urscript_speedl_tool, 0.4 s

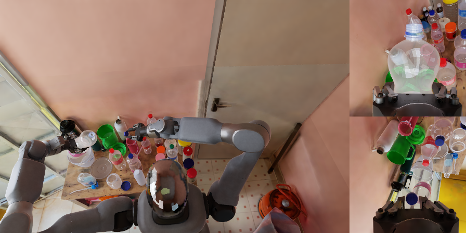R -271 933 522, -78 58 23, -8 28 -96, 29. L -532 1030 530, 34 77 54, 43 38 -82, 75. Camera 1407, -2 83 56, 100 2 0

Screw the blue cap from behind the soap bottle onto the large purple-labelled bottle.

speedl(in_tool([0.000, 0.000, 0.000, 0.00, 0.00, 0.00]), a=5) # right
rq_move(224) # right
speedl(in_tool([0.120, 0.026, 0.081, -0.36, -0.15, 0.52]), a=5) # left
rq_move(127) # left
